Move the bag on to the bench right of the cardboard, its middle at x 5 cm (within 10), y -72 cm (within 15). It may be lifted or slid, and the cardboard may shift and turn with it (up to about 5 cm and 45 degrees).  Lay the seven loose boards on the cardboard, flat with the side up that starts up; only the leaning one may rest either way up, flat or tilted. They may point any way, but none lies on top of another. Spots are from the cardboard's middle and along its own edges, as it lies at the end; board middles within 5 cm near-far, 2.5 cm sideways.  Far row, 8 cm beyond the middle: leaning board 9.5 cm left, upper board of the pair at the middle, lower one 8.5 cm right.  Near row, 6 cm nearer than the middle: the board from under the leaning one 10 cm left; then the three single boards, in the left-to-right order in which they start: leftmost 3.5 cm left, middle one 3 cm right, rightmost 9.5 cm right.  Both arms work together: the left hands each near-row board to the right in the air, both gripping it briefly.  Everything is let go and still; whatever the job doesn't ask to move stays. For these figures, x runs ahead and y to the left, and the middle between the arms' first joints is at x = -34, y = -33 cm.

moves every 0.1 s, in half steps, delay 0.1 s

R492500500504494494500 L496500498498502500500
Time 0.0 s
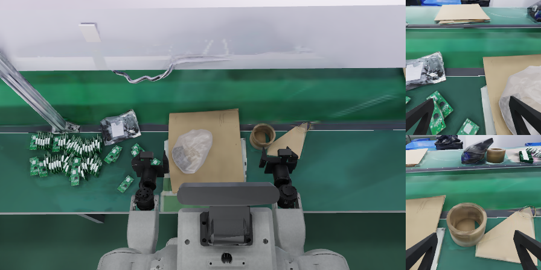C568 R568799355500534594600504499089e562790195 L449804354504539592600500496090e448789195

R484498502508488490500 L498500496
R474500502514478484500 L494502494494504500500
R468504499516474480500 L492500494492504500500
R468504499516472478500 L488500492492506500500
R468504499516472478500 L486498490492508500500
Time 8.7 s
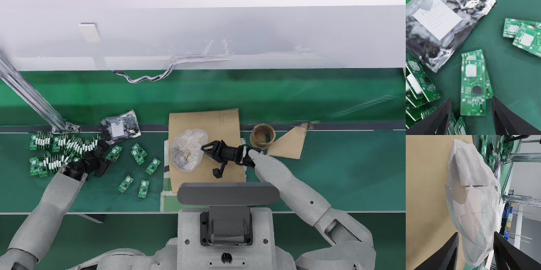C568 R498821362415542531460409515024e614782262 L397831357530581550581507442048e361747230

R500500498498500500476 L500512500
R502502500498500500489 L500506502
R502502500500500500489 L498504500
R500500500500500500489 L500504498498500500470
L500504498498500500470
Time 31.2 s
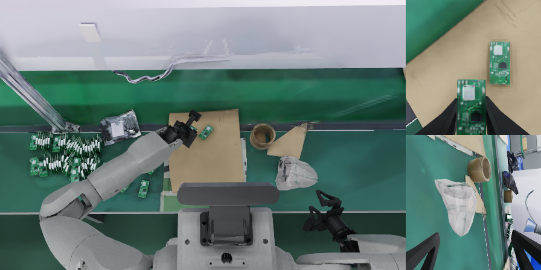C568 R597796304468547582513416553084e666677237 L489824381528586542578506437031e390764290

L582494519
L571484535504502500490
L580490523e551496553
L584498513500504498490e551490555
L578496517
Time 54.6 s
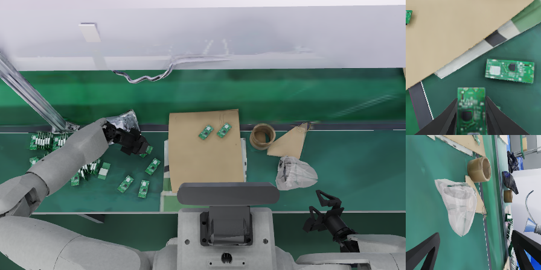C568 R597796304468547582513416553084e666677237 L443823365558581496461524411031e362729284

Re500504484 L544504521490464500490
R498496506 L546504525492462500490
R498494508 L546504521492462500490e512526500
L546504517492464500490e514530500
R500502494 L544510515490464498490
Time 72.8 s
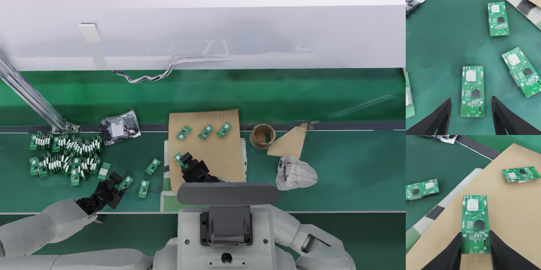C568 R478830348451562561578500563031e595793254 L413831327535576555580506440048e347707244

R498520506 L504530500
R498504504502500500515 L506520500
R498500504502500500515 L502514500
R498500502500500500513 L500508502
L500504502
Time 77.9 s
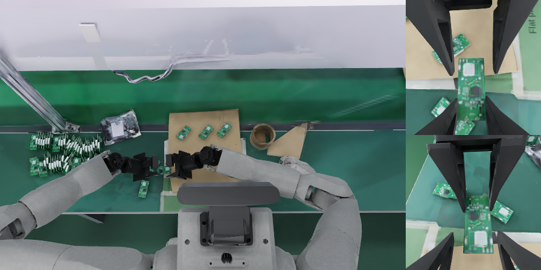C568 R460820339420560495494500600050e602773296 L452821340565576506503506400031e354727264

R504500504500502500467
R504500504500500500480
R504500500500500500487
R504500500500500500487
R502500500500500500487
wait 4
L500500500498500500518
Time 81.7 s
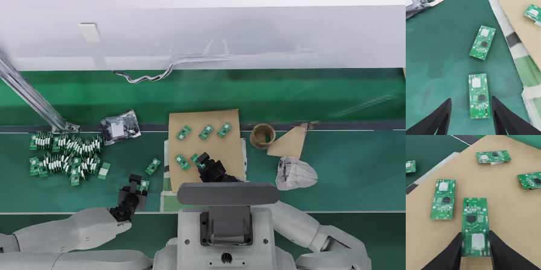C568 R495828348451563560577499563031e610787252 L433823322509576565597508477048e349719247

R498496502 L506516496
L502518496
L500518494498498498500e504518490
L500518496498496498500e504518490
L500524488
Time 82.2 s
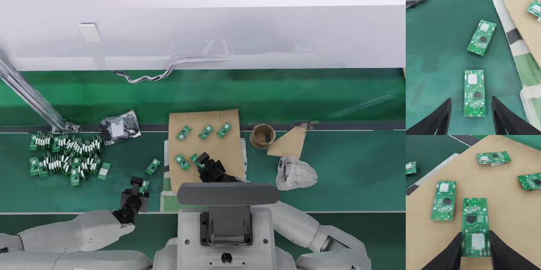C568 R495828348451562561577500563031e610787252 L434825322509575566598506480048e350722247

L502524482
L504512488
hold
hold
hold
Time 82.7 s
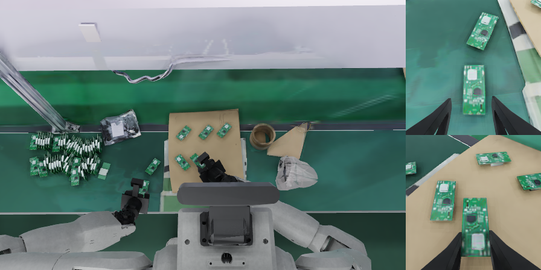C568 R495828348451562561577500563031e609787252 L434828320509576564598506480048e351725247

R498516504 L504514502
R494532508 L504528504
R496532506 L504534502
R498520502 L504530500
R498506498500500500515 L502522498
R498502500500500500515 L500516498
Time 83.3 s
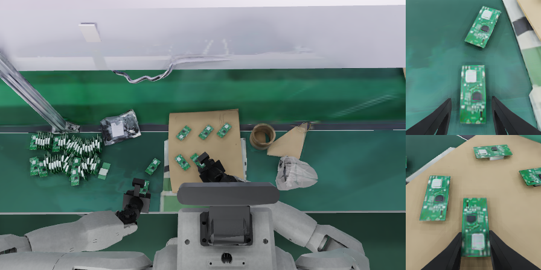C568 R494832350451562561578500563033e608787252 L435834321509576565598506480048e352728247

R498502498500500500513 L502508498
L502506498
R502480492500496498500 L502504496500500500471
R506460486500492498500 L500502498500500500471
R504452486500478500506 L500502498500500500483
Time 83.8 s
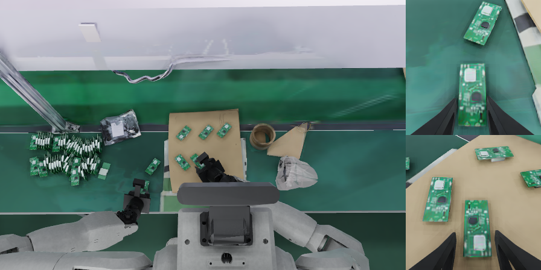C568 R494829348449562560576500565045e610786254 L435835321509576565598506480031e352729247

R504460490500468500506 L500502498500500500488
R510470500502464496500 L506478502500508500488
R510474504504466496500 L514454506500516500488
R502478502502464498500 L522444514500528502490
R500482502502464498500 L532442525502536502490
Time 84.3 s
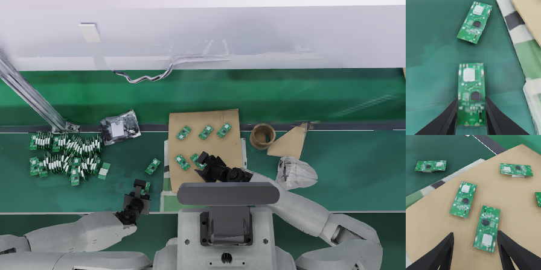C568 R493822345433562541553501585050e619778263 L437831320515577562595505470031e351726247

R500484504502464498500 L537458535504538500490
R504486510504464498500 L539470533504538500490
R502486510502464498500 L542482529502538500490
R502488510502466498500e503476548 L544486529502538500490
R500486510502466498500e499478546 L541488535502538502490
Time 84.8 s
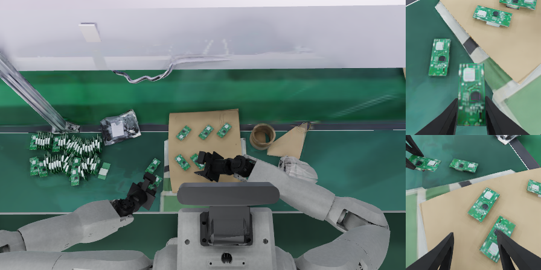C568 R491818343423562516521501598050e623770276 L449824325537576553579505439031e351724250

R496490504502464500500 L541488535502540502490
R494490504502464500500 L543484535502538500490e510526516
R492484510504464500500 L543484535504538500490e512530518
R488486508502466498500 L544492525502538500490
R486490506502468500500 L540504507496536500490
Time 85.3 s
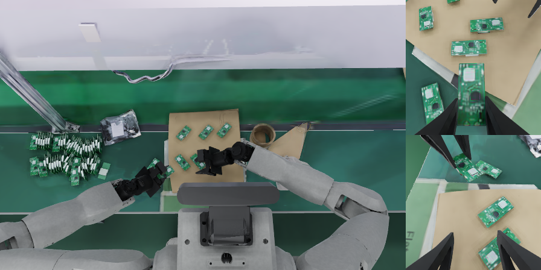C568 R490816342422562490489502599051e622766286 L459821332553576538552506415031e353729255

R488494506502480500500 L526494520500522500490
R486502504502490500500 L520488528504516500490
R482508498 L520490522502518500490
R482512494500496498500 L520492518502518500490
R484508492 L518492516502514500490
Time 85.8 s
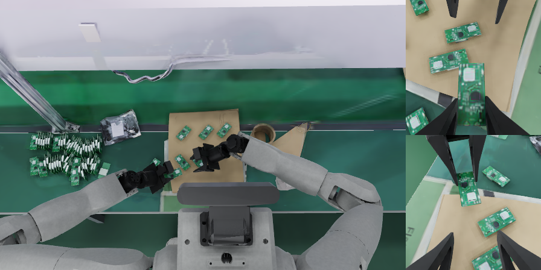C568 R486816342423562483478500598051e618765293 L465821335560576527536505407031e355733259

R488506496498496500500 L514494512502510500490
R496504500 L512496512500510500490
R500504502 L512496510500512500490
L514494512502512500490
L512494512502508500490
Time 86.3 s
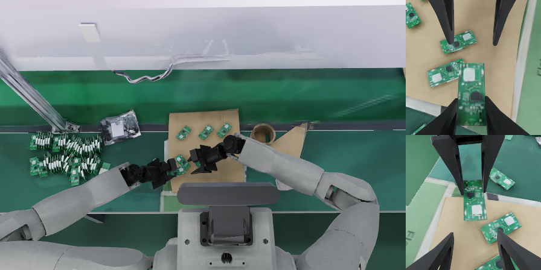C568 R484817341424562481477501597051e616766293 L468820337562576521526506404031e357735262

L506496508
L502496504
hold
hold
R484506498502498500500
R466510495502494502500
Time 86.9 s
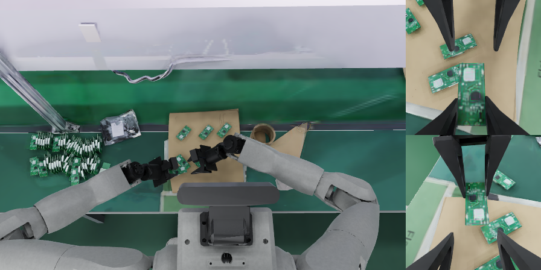C568 R484817341424562481476501597051e615766294 L469820338562576520525506403031e358736264

R456512491500494502500
R458510491
R476506494
R490504498
R500504500500500500467
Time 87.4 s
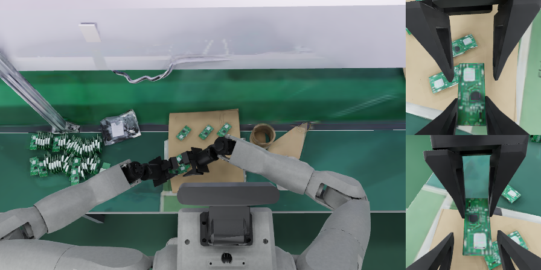C568 R476819339423560478473500596051e610768296 L469820338562576521525506403031e358736264

R504504500500500498467
R502502500500500498480
R500502500500500500487
R502502498500500500487
R502502498500500500487
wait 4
L500500500500500500518
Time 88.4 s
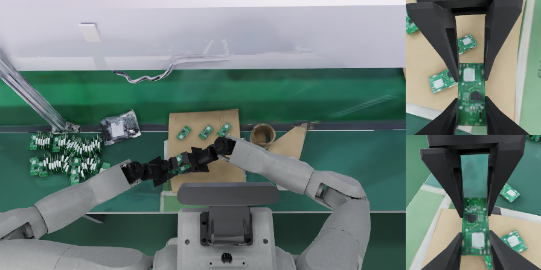C568 R476819340423561479473500596031e610768296 L469820338562576520525506403031e358736264

L500502500500500500518
L500500500500500500514
hold
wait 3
L484486498500498500500
L470470496500494500500
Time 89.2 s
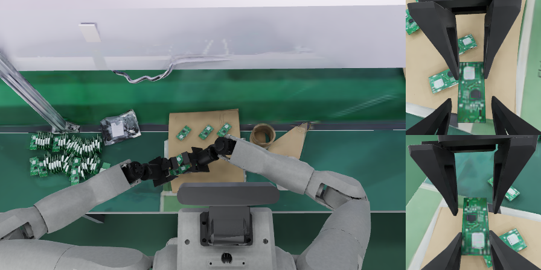C568 R476820340424561479473500596031e610768295 L469820338562576520525506403047e357734263

R508500502500510500490 L450480501500480502500
R518500506500518500490 L446490511500468502500
R532506505498530500490 L448510507498464502500
R542510505498538498490 L452522501496464500500
R546510501498540498490 L456522503498462500500
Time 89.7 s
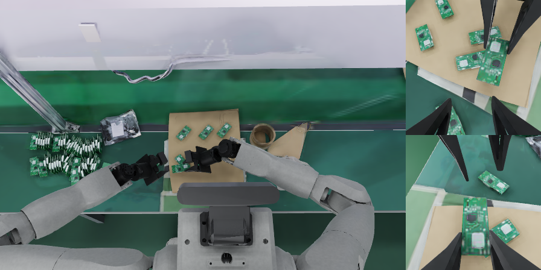C568 R481819343421561495492499600031e615770289 L456817342554576536549507413047e353728258

R544510495496538500490 L454520507498462500500
R544510499496540500490e527522422 L456516509498462500500
R544510499498540500490e521522422 L454516511498462500500
R542512495496540500490 L458522509498464500500
R540514489494538500490 L460528507500466500500
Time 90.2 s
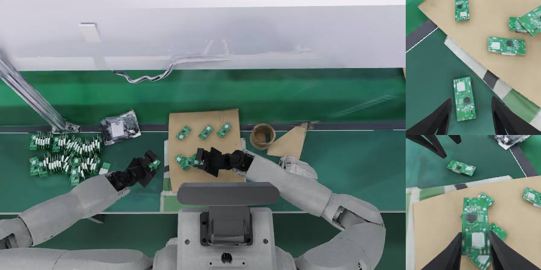C568 R491820347424561523528498596031e621773273 L445821345539576552575507434047e353728255

R540512495496538500490 L476540504500478498500
R540508501498540500490 L490554498498490498500
R542510499498540500490 L500538496
R540514495496538500490 L504516496e506518492
R534518493496532500490 L500504496e502508492
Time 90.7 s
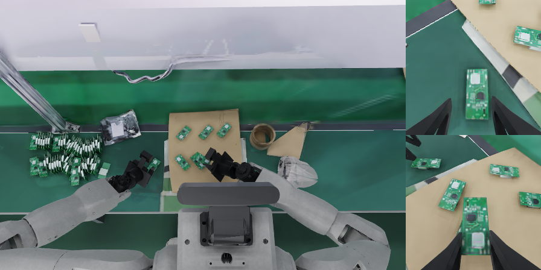C568 R502821349437561548560499580031e623777258 L441828347533576556582506443047e354731254

R528518494496526500490e485520444 L500506492
R522514496498522502490e485518454 L502508490
R512510494498516502490
R508510494498510502490
R508508498500508500490
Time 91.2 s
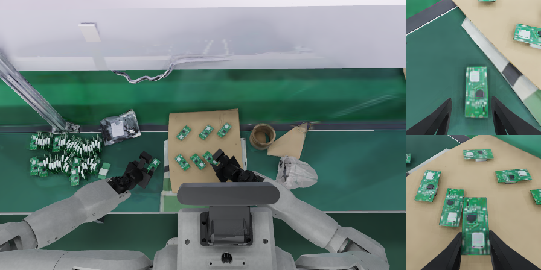C568 R508825348446563556572500569031e621780248 L441829346533576556582507443047e354731253

R510506504500510500490
R510508502500510502490
R510510500500508502490
R506508498
R502504500
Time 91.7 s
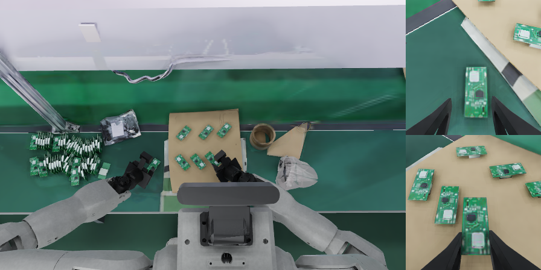C568 R510826349450562560576500565031e620781246 L441829346533576556582506443047e354732253

hold
hold
hold
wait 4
R500514502 L502512498
R498528504500502500490 L506526494
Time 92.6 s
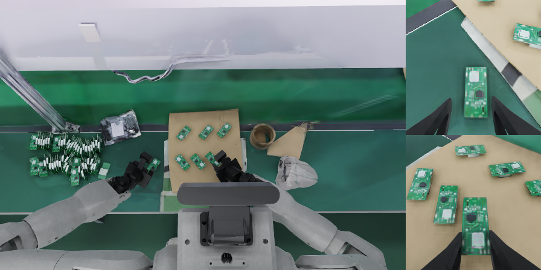C568 R510826350450562561577500564031e620781246 L442829346534576556582506443047e354732253

R498530502 L506532496
R496518500 L502536496
R496508496500498500515 L496526498
R498502496502500500515 L498516500
R498502496502500498512 L498508500
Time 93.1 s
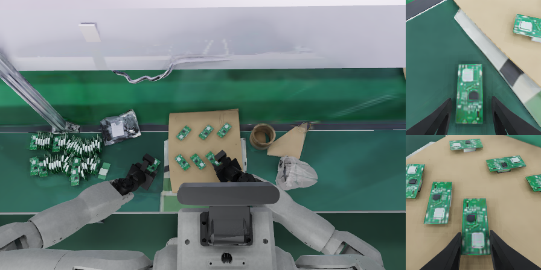C568 R511830351451561562578500563043e619782245 L443834346534576556582506442047e356736254

R498504494 L498508500
R500484490498496500500 L498506498500502500471
R504462486500492500500 L498504500500502500471
R500452488500480500507 L498502500500500500483
R502456496500470498507 L496500500500498500488
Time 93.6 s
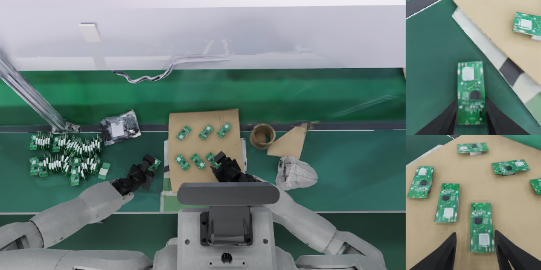C568 R509826346446561557573502568047e621780247 L443835345534576556581506442032e356736254

R504462512502468496505 L506478502500506500488
R504466520506468496500 L514456502500512500488
R498472520504466498500 L528446504500522502490
R492478512502464498500 L540440513504530500490
R498482520504468498500e511478550 L550454521504536500490
